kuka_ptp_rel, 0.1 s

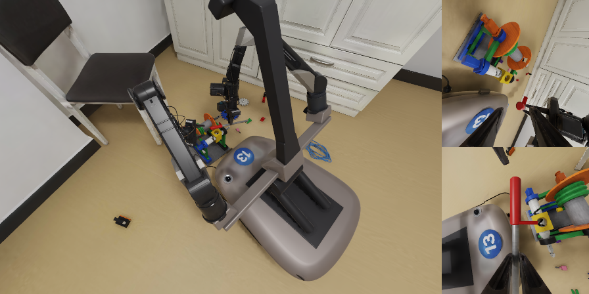R joints 45 123 -69 15 1 -28, 218 -41 320, -25 26 -93, 89 -32 -32, 10. L joints -16 118 -35 -39 -47 -50, 265 105 344, -2 -84 -55, 48 -49 73, 39. Camera -182 429 1061, 38 -38 -85, -71 -71 0

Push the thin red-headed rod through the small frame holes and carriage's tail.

R: GRIP(0.0)
L: PTP_REL {A1 -0.13, A2 -0.41, A3 1.02, A4 -1.35, A5 -0.26, A6 -2.58}
